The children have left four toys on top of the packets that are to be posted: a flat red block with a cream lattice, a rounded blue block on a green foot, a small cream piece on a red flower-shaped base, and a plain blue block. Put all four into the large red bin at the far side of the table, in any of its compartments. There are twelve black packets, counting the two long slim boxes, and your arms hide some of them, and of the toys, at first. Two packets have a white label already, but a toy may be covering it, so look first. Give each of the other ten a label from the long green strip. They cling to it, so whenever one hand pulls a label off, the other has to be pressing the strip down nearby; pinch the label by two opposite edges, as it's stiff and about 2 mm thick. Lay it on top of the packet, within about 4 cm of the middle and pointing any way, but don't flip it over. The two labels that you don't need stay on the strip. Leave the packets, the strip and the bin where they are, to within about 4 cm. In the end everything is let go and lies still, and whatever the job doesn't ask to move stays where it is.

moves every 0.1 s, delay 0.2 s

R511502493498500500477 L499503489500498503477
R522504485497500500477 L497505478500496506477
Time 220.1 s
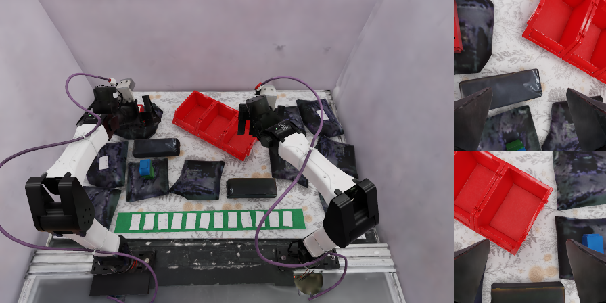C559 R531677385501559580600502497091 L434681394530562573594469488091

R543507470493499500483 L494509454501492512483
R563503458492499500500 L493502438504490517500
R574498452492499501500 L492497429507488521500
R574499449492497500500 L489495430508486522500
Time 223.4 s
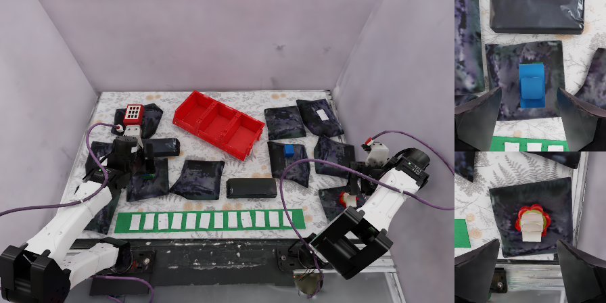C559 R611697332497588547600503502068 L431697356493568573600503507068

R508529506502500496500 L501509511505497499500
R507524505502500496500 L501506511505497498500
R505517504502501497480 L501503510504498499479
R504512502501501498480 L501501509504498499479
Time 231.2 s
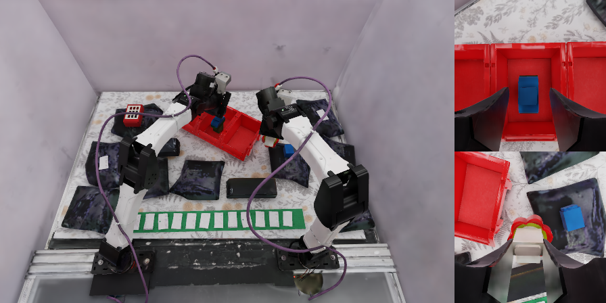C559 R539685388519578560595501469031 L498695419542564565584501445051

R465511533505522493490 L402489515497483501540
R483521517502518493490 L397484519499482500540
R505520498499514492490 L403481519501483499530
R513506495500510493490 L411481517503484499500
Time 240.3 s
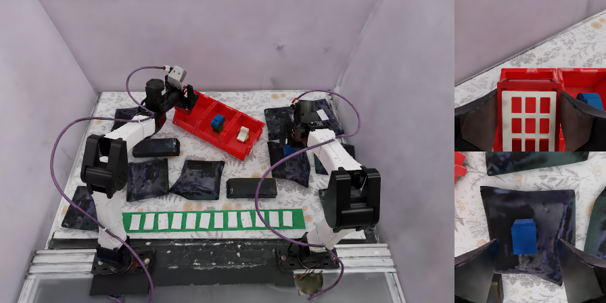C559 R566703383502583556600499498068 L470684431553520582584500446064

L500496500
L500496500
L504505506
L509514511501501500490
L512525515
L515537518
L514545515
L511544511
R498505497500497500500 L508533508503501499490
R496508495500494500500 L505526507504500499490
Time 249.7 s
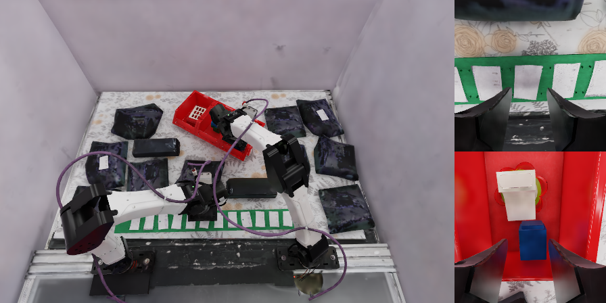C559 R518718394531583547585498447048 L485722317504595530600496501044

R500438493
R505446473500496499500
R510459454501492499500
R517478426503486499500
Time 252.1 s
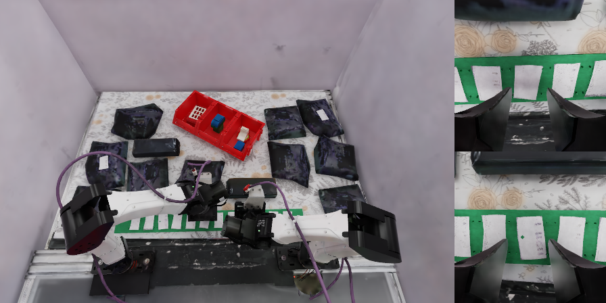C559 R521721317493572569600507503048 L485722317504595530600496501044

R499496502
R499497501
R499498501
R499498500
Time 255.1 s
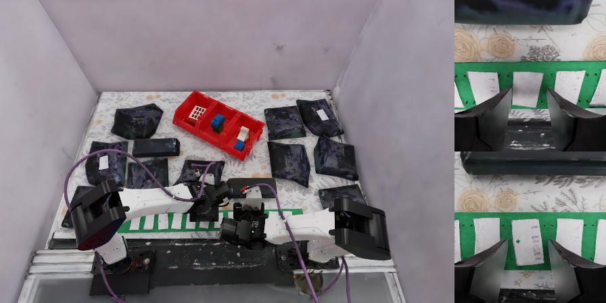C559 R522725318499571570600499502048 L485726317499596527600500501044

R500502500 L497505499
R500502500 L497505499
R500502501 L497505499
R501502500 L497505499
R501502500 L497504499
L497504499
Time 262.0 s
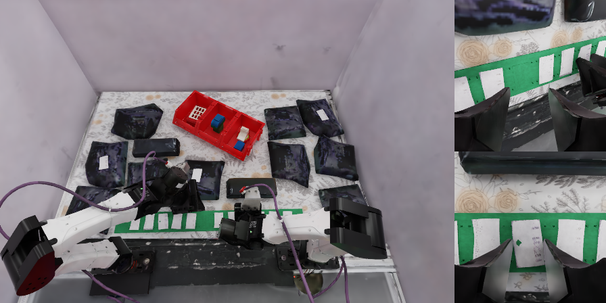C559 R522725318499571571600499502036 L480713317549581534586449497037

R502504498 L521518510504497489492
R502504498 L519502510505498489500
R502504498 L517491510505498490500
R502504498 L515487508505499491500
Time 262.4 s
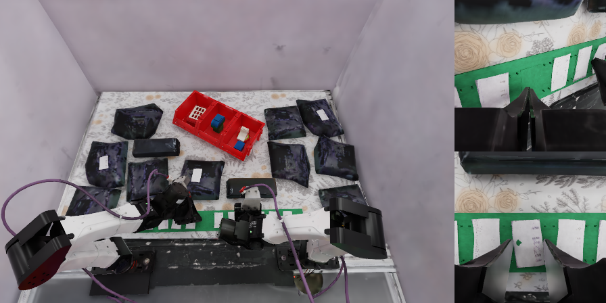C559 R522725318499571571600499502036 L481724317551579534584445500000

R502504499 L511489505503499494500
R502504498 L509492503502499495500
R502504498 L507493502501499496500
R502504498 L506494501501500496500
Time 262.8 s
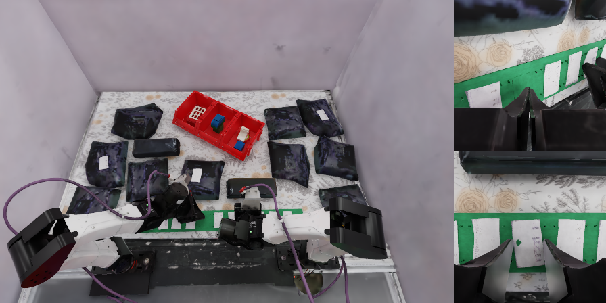C559 R522725318499571571600499502036 L484723319554575537581442499000

R502504498 L504496500
R502504498 L503497500
R502504498
R502504498
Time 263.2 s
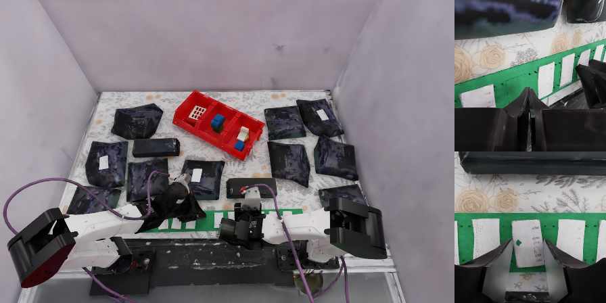C559 R522725318499571571600499502036 L485721320556573538579439499000

R502504498
R502504498
R502504498 L500503497499500501500
R502504498 L501505496
R502504498 L501509494498500503500
R502504498 L501512495497500504500
R502504498 L499514497497499505500
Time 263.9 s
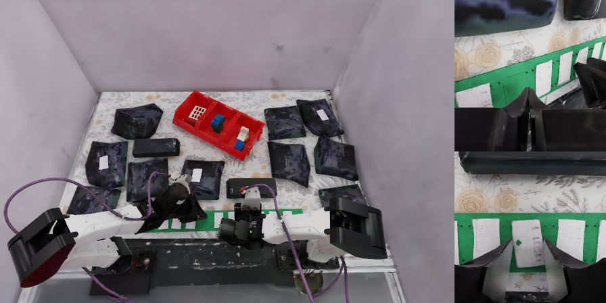C559 R522725318499571571600499502036 L486721318557573537579439498000

R502504498 L497514499497499506500
R502504498 L497511501498498505500
R502503499 L497510502499498505500
R502504498 L497509502499498504500
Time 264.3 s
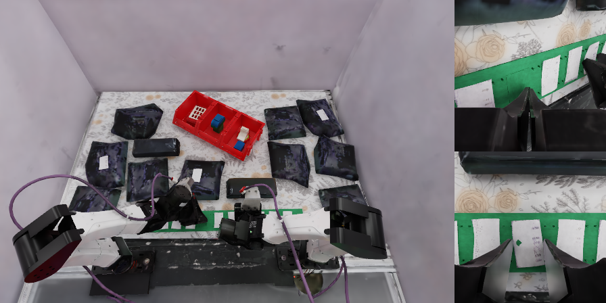C559 R522725318499571571600499502036 L486725316555576534581442500000

R502504498 L497509502499498504500
R502504498 L497506503500498503500
R502504498 L497506503500499503500
R502504498 L497506503500499504500
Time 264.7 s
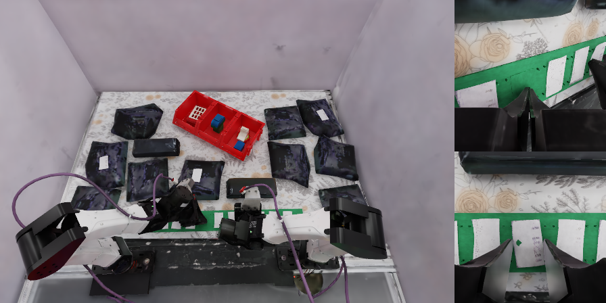C559 R522725318499571571600499502036 L486726316554577533582443501000

R502504498 L497506503500499504500
R502504498 L497506503500499503500
R502504498 L497506503500499503500
R502504498 L496505502499498504500
R502504498 L495505501499499504500
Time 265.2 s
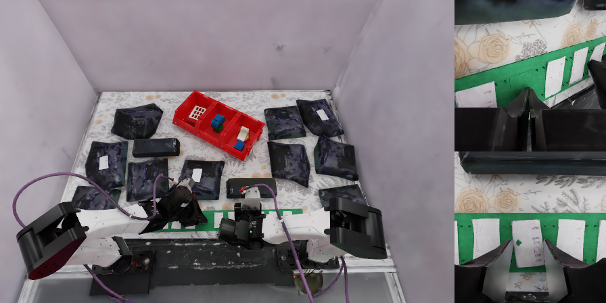C559 R522725318499571571600499502036 L486726316554577533582442500000

R502504498 L495505501499499504500
R502504498 L495505501499499504500
R502504498 L494505500499499504500
R502504498 L494505500499499504500
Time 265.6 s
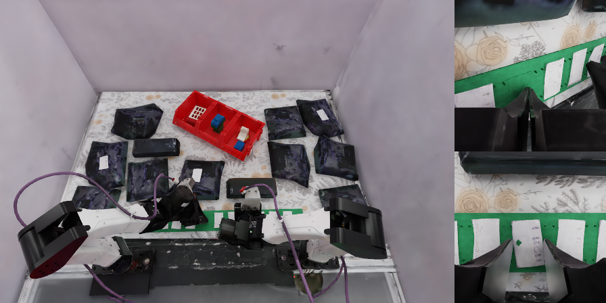C559 R522725318499571571600499502036 L486726316554577533582442501000

R502504498 L494505500499499504500
R502504498 L493507500499499504500
R502504498 L493508499499499505500
R502504498 L493508499499499504500
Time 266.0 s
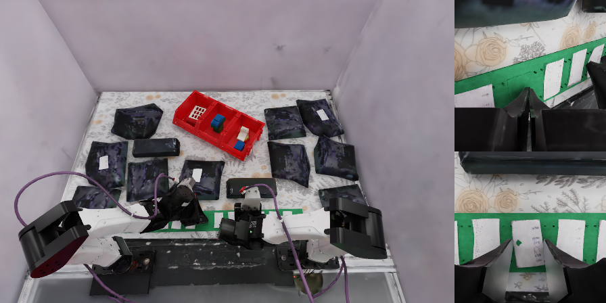C559 R522725318499571571600499502036 L486726316554577533582443501000

R502504498 L493508498499499504500
R502499498 L493508499499499504500
R502494498 L493508498499499504500
R502478498 L493508499499499504500
R502463498 L492508499499499504500
R505441508 L492508499499499504500
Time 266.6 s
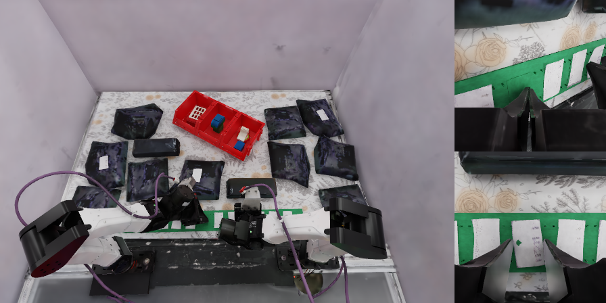C559 R522725318500571570600498502036 L487726317554578533582443501000

R510426519 L493508498499499504500
R526439544 L493508498499499504500
R539460563502499495490 L493508498499499504500
R547483576501497493490 L492508499499499504500
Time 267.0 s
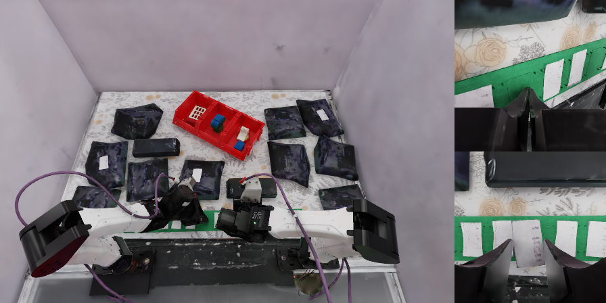C559 R521707323497572569600504500036 L487726317554578533582443501000

R540492580501493495490 L492508499499499504500
R531495582502489497490 L492508499499499504500
R525496585503487499490 L493508498499499504500
R521493590505487500490 L493508498499499504500
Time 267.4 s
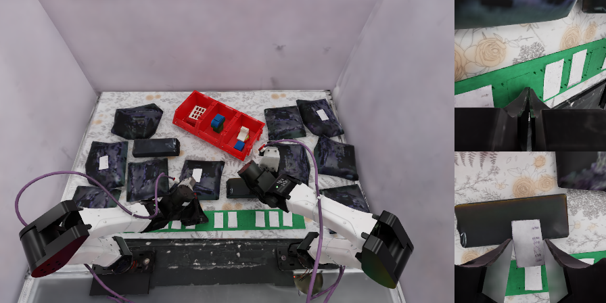C559 R540706349508576565600497491036 L487726317554578533582443501000

R518483597508487502490 L493508498499499504500
R518477602511489503490 L492508499499499504500
R521476602511490503490 L492508499499499504500
R524479599511491502490 L492508499499499504500
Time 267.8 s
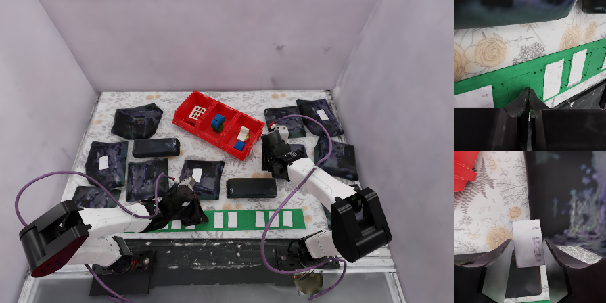C559 R549709372505578562600497495036 L487726317554578533582443501000

R527480597510493501490 L493508498499499504500
R528481595509493501490 L493508498499499504500
R530482595508494500490 L493508498499499504500
R527491580507495500490 L492508498499499504500
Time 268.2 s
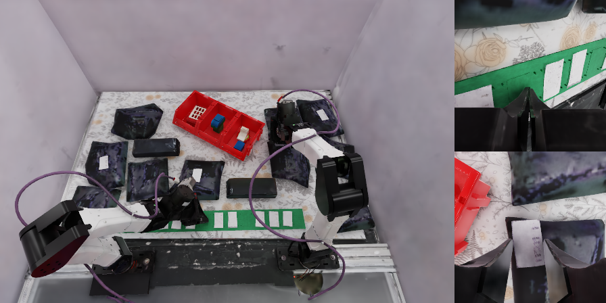C559 R558709401501576565600500498036 L487726317554578533582443501000

R523503563504496499490 L492508498499499504500
R513513536502496499490 L492508499499499504500
R506516522502497499490 L492508499499499504500
R501506512503497499490 L493508498499499504500
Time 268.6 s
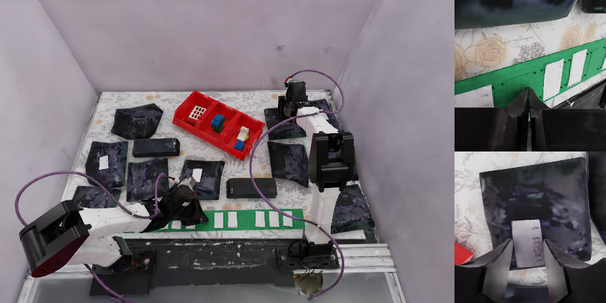C559 R567712423500574567600500500036 L487726317554578533582443501000

R501495511505498499490 L493508498499499504500
R501494511505499500514 L493508498499499504500
R501494511505499500513 L492508499499499504500
R501494510505499500511 L492508499499499504500
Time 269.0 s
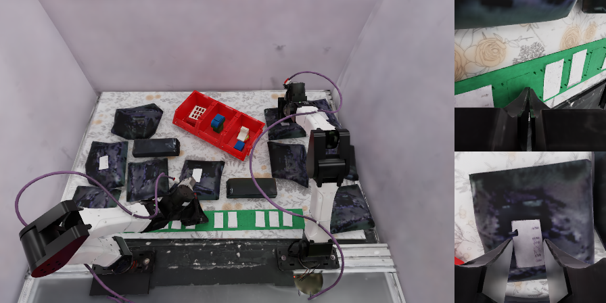C559 R567715423499575566600500501037 L487726317554578533582443501000

R501496508504499500500 L492508498499499504500
R498484504502500500500 L493508498499499504500
R496473499501500500500 L493508498499499504500
R484471477498500500500 L492508498499499504500
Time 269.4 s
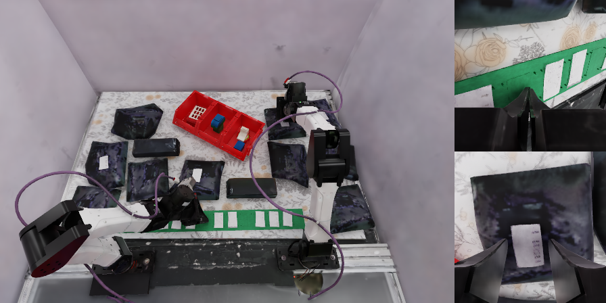C559 R567715424499574567600500502048 L487726317554578533582443501000

R473472454495500501500 L492508499499499504500
R462476430493500501500 L492508499499499504500
R452472418493500502500 L492508498499499504500
R450470418495501502500 L493508498499499504500
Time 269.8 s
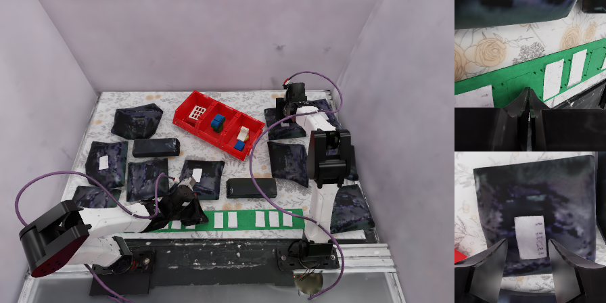C559 R563715416497578562600501504048 L487726317554578533582443501000

R455475419495503501500 L493508498499499504500
R460483418494505501500 L492508498499499504500
R463489415492506500500 L492508499499499504500
R463490414492506500500 L492508499499499504500
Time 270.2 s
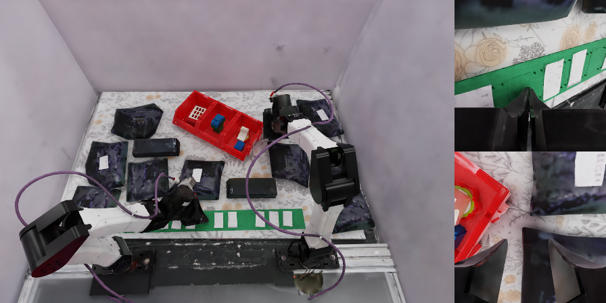C559 R546709392493581558600503508048 L487726317554578533582443501000

R464490414492507500500 L493508498499499504500
R466491414492507500500 L493508498499499504500
R468493413491508499500 L493508498499499504500
R471496413491508499500 L492508499499499504500
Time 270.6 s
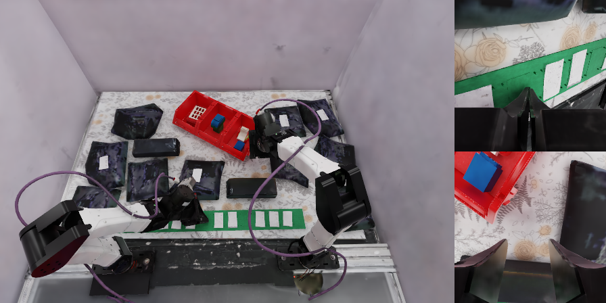C559 R532707368490585551599505510048 L487726317554578533582443501000

R473497412490509498500 L492508499499499504500
R475498412490509498500 L492508498499499504500
R477498414491510497500 L493508498499499504500
R481506420492510497500 L493508498499499504500
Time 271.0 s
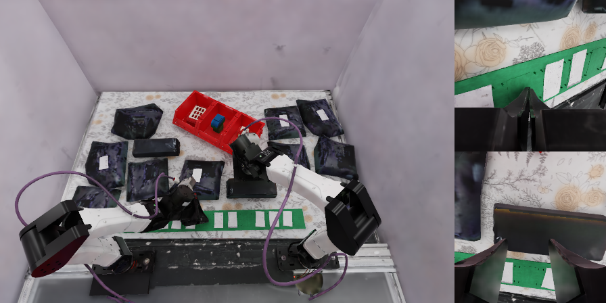C559 R517706343488589543599508511048 L487726317554578533582443501000

R485512427493510497500 L492508498499499504500
R498527452496511497500 L492508499499499504500
R509540473498511496500 L492508499499499504500
R515543491500510495500 L492508498499499504500
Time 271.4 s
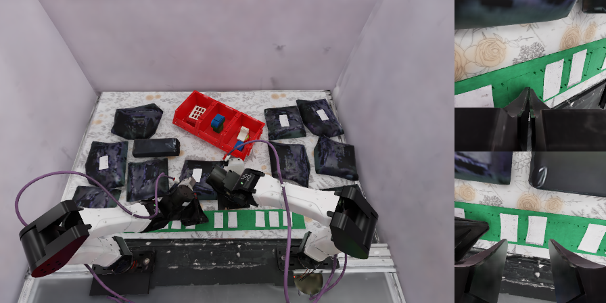C559 R505709320486593535599510511048 L487726317554578533582443501000

R511537500502508496500 L493508498499499504500
R504518504504505499500 L493508498499499504500
R503506505505504500500 L492508498499499504500
R505500504505504500500 L492508499499499504500
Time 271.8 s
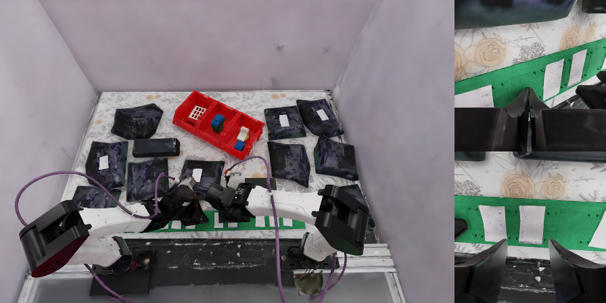C559 R508722316493595532600506505048 L487726317554578533582443501000

R508500503504503498500 L492508499499499504500
R511500501504503497500 L492508498499499504500
R512500501504503496500 L493508498499499504500
R511499500503503497500 L493508498499499504500
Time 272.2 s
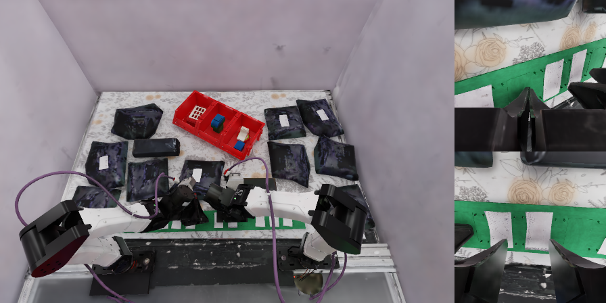C559 R507722317491594533600508504048 L487726317554578533582443501000

R507497500502502498500 L492508498499499504500
R505496499 L492508499499499504500
R503496498 L492508499499499504500
R502497498 L493508498499499504500
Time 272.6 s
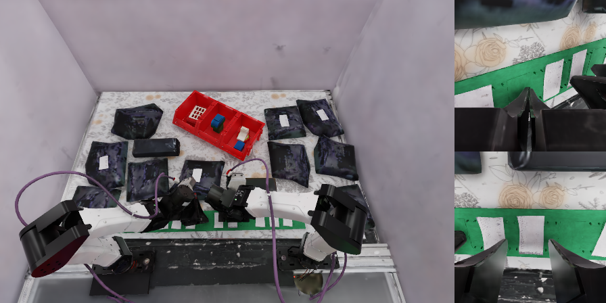C559 R509723318494593536600506502048 L487726317554578533582443501000

R502499498 L493508498499499504500
L493508498499499504500
L492508499499499504500
L492508499499499504500
